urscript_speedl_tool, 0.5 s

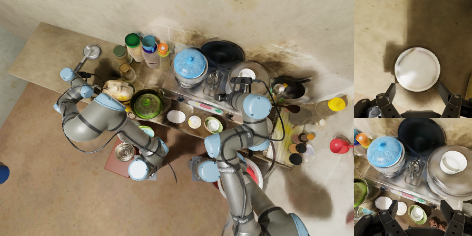R 246 776 292, -1 88 47, 100 2 -2, 87. L -620 1176 454, 0 100 1, 100 0 0, 88. Camera 1192, 0 97 23, 100 0 0

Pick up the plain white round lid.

speedl(in_tool([0.000, 0.000, 0.000, 0.00, 0.00, 0.00]), a=5) # right
rq_move(0) # right
speedl(in_tool([0.001, 0.001, 0.007, 0.00, 0.00, 0.00]), a=5) # left
rq_move(0) # left
